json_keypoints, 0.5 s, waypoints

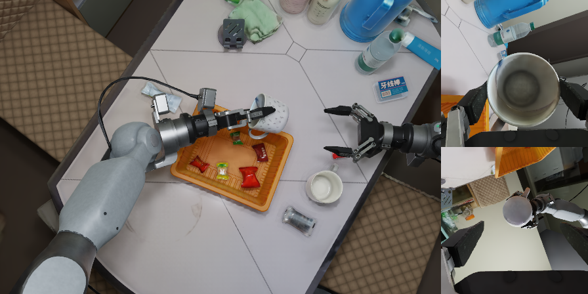R 544 -33 175, 13 99 -6, -92 14 37, 100. L 581 101 189, 27 -94 -22, -17 -28 95, 83. Camera 375 223 1110, 13 -2 -99, 0 -100 2
{"right": {"points": [529.2, -152.0, 181.8, 599.4, -41.5, 152.1, 489.1, -24.8, 197.0]}, "left": {"points": [548.6, 213.4, 215.8, 572.1, 86.9, 237.6, 589.5, 115.2, 140.2]}}

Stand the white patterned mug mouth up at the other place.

{"right": {"points": [508.7, -216.4, 207.5, 579.3, -106.2, 177.6, 469.0, -89.1, 222.6]}, "left": {"points": [540.7, 273.1, 242.9, 577.0, 155.7, 216.2, 588.4, 197.1, 154.8]}}
